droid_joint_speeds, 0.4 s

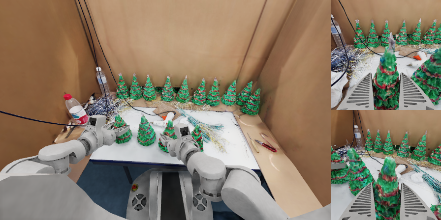R joints -104 -26 -34 -141 24 -44 -32, 203 10 94, 83 30 -47, 34 -94 0, 73. L joints 120 33 -13 -134 -34 36 -1, 256 260 92, 86 -22 -47, -25 -97 0, 73. Base. Camera -229 28 595, 77 0 -63, 0 -100 0

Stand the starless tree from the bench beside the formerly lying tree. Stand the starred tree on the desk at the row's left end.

[0.00, -0.01, 0.00, 0.01, 0.00, 0.02, 0.02, 0.21, 0.00, 0.00, 0.01, 0.01, 0.01, -0.01, 0.00, 0.21, 0.000, 0.000, 0.000]
